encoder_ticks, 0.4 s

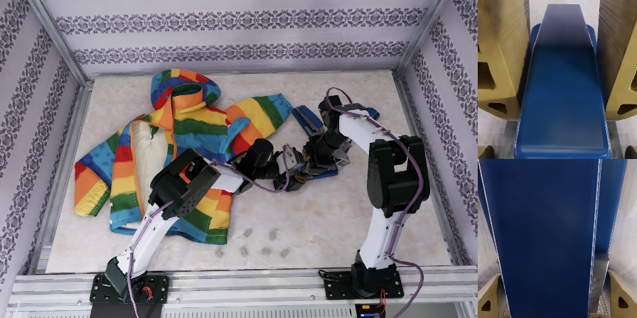R joints 8 111 78 -57 -21 90, 339 -195 45, -6 35 -94, -99 -14 1, 25. L joints -45 137 77 34 31 14, 336 -177 11, 15 -91 -38, -99 -16 1, 59. Camera -150 8 953, 49 1 -87, -2 -100 -1
2136,3306,2934,1397,1808,3074,25,1539,3607,2924,2438,2402,2206,59

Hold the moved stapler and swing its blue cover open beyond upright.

2109,3293,2976,1329,1810,3038,21,1540,3608,2922,2438,2406,2204,45
